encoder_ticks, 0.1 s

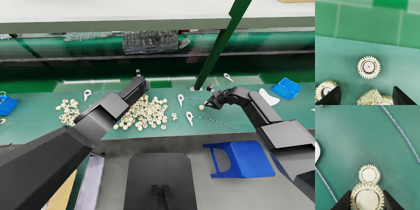R joints -18 35 17 -71 -31 48 56, 545 -299 95, 27 33 -91, 77 -64 0, 30. L joints 38 -7 -47 52 41 39 -50, 684 139 69, 43 7 -90, 17 -99 0, 50. Torso joints 20. Base. Camera 218 24 645, 50 0 -87, 0 -100 0
1841,2448,2236,1236,1691,2590,2682,30,2485,1964,1518,2645,2519,2493,1481,50,20,0,0,2048

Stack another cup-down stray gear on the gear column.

1839,2448,2236,1245,1699,2590,2675,23,2485,1964,1518,2645,2519,2493,1481,51,20,0,0,2048
